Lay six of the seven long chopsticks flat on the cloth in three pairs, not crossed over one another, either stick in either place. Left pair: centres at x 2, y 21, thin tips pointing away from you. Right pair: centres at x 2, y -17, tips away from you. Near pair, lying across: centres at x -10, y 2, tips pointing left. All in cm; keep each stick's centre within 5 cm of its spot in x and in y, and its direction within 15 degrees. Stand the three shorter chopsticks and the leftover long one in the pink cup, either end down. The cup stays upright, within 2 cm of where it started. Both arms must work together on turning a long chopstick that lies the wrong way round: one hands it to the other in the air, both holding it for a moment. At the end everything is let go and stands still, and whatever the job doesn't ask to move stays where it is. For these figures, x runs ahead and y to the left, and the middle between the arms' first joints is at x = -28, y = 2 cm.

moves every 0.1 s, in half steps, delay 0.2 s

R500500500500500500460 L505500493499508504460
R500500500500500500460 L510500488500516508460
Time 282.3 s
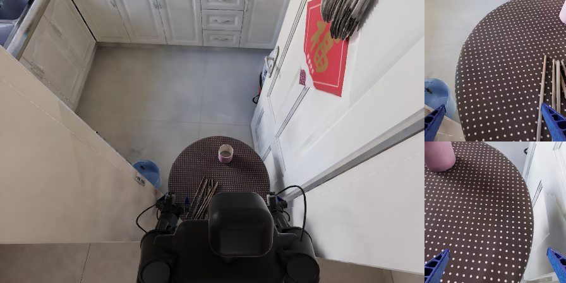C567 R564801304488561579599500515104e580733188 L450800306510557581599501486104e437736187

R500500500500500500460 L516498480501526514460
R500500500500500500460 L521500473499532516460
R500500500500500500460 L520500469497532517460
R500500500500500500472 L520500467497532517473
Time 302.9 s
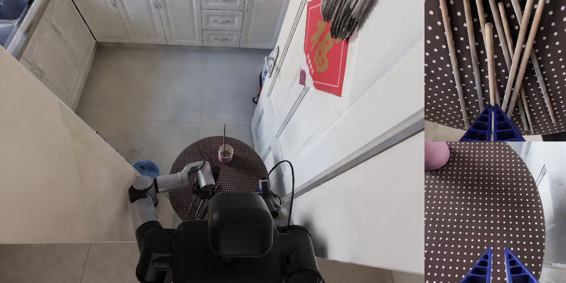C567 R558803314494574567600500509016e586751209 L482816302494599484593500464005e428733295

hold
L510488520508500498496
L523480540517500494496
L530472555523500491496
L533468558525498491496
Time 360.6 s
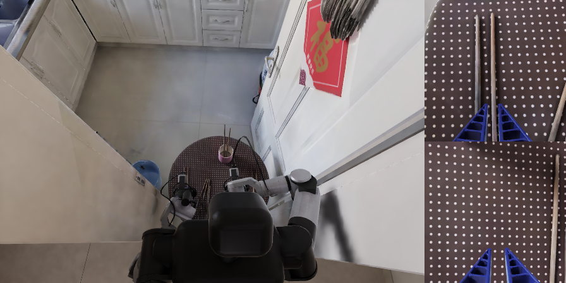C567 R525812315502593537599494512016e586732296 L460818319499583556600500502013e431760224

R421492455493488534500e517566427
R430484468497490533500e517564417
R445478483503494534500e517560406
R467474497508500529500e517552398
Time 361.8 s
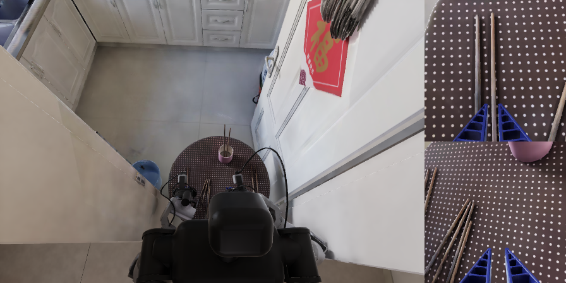C567 R520802316466575556594528520016e592757239 L460818319499583556600500502013e431760224

R632510494509516474500e502476412
R500500500500500500500
R500500500500500500500
R525504503502504491500
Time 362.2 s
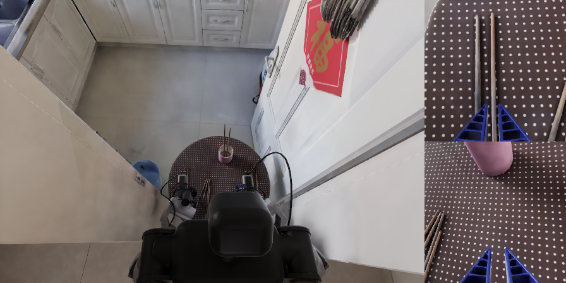C567 R525801318469574560595526518016e591757229 L460818319499583556600500502013e431760224

R506502501
R484498499
R487500499
R492500500
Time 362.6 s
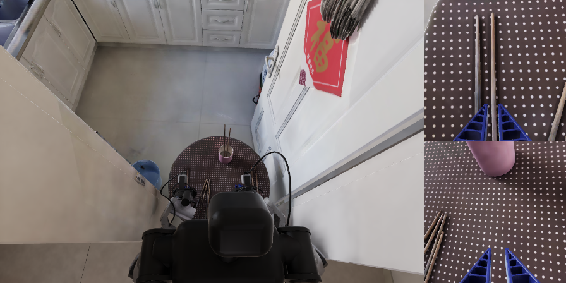C567 R528801318473574561596522516016e590757230 L460818319499583556600500502013e431760224

hold
Re494500493
Re494500491
hold
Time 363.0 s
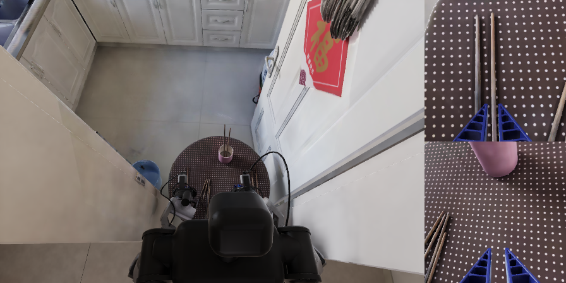C567 R527801318473574561596522516016e589758231 L460818319499583556600500502013e431760224

hold
hold
R516502509501500496500e498500498
R551502530499504486500e485506505
R594504546495508477500e470514513
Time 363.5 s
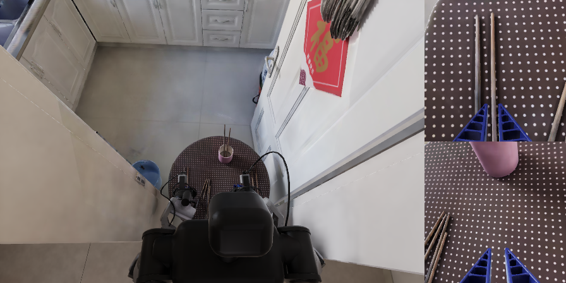C567 R528801319474574562596521516016e587759231 L460818319499583556600500502013e431760224

R616502547492510473500e461516519
R617504530487510476500e459516519
R594504511484508483500e465512518
R560504502488506492500e478508513
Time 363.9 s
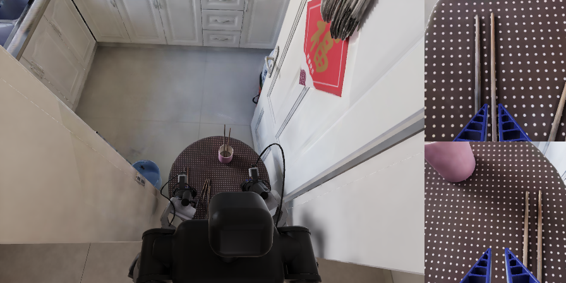C567 R550802326491582557599503511016e581761233 L460818319499583556600500502013e431760224

R521502502e491502504
R504500501
hold
hold
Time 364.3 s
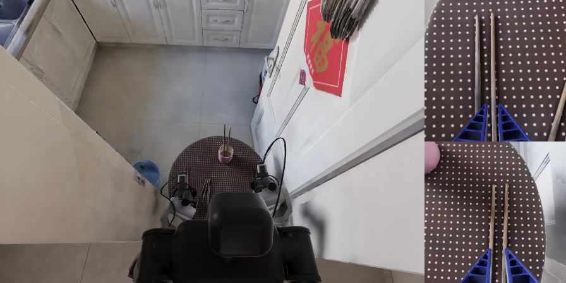C567 R557803326496585553600500508016e578762235 L460818319499583556600500502013e431760225

hold
L515500501492504502500
L529502502486508501500
L547498510482512502500
L553502509476514503500
L560500512476516503500e515510597
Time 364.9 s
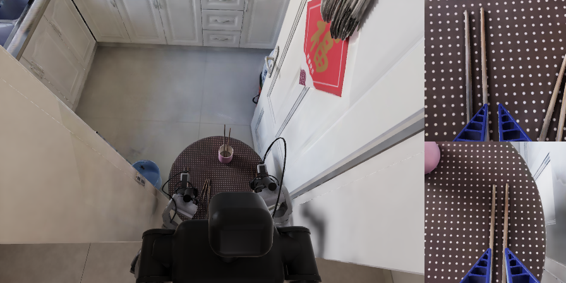C567 R557803326496585553600500508016e578762235 L465819318500588547600501497013e433762233

L555500511476516503500e511502600
L529498510486510503500
L526500509488506503500
L533504501484510503500
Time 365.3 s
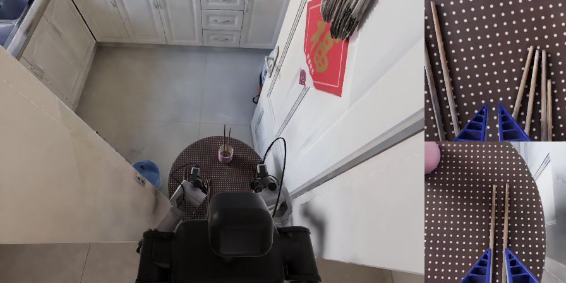C567 R557803326495585553600500508016e578762235 L475819320503594534599501488013e436763248

L539498508486510501500e504488569
L519500504490506502500e485484554
L510500508495506503500
L515502503492504502500
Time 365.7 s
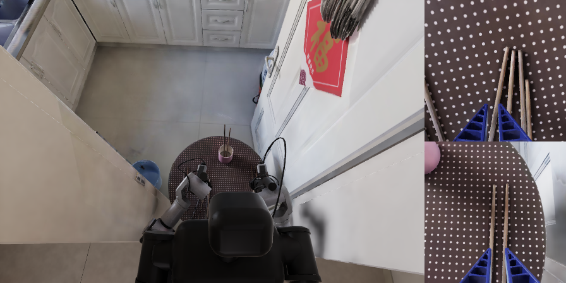C567 R557803326496585553600500508016e578762235 L481820320504597524598501482013e439762258

L517500504492504502500
L515498505494504501500e490482541
L513498503494504501500e482480543
L508498507497506503500
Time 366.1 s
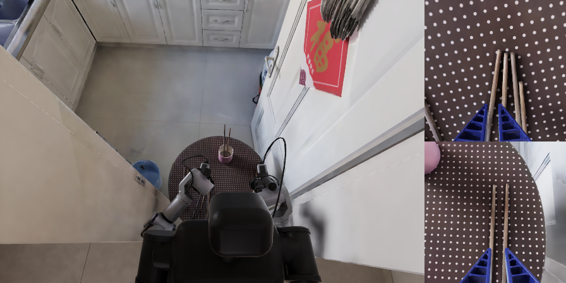C567 R557803326496585553600500508016e578762235 L485820320504598517598499480013e439760264

L511500504496504501500
L511500502494504501500
L509500502e488482531
L503498503e483484526
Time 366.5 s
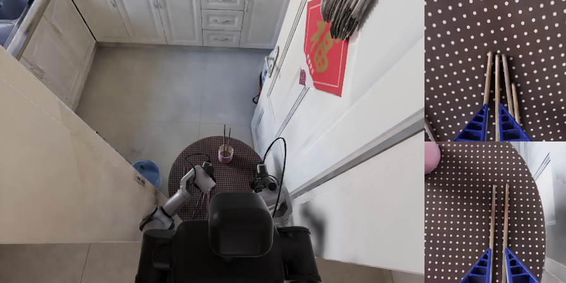C567 R557803326496585553600500508016e578762235 L486820320503599514597500476013e438758270

L495498505
hold
hold
hold
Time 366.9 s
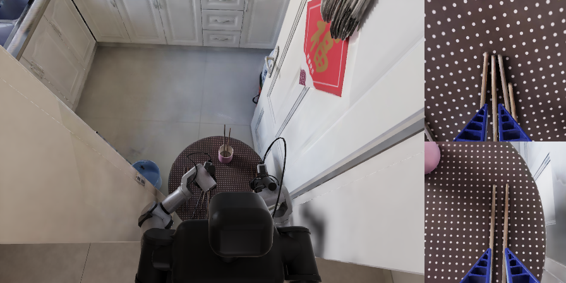C567 R557803326496585553600500508016e578762235 L487820321503599513597500476013e437756272

L500518498
L500538492
L498540490
L499528494e491496504
L502518498e488492511
L498512500
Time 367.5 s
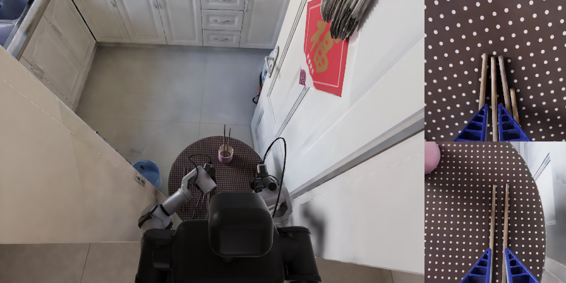C567 R557803326496585553600500508016e578762235 L487826320503599513597500476013e437757271

L500506500500500500487
L498502500500500500487
hold
hold
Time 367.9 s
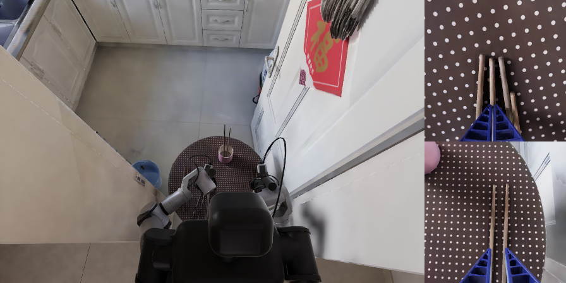C567 R557803326496585553600500508016e578762235 L487828320503599514597500476004e436756272

hold
L500494500
L500486500
L500472500
L501462504
L503456505e485482524
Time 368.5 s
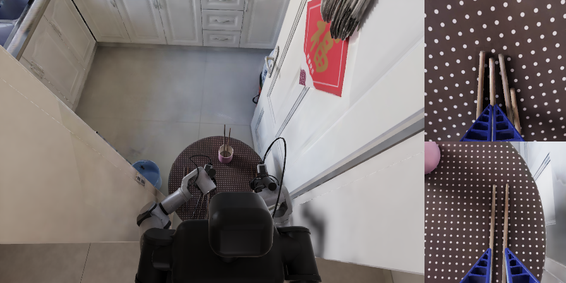C567 R557803326496585553600500508016e578762235 L487826319503599513597500475004e435755273

L503452503e483478528
L501468504
L502490502
hold
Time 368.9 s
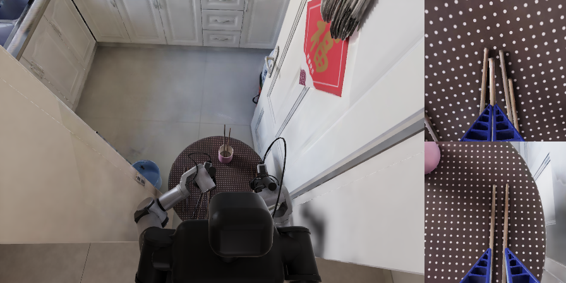C567 R557803326496585553600500508016e578762235 L487818320503599514597500476004e433753276

hold
L512492518508494500497
L522484536516490501497
L533474548522490499497
L536468554527488500497e522488526
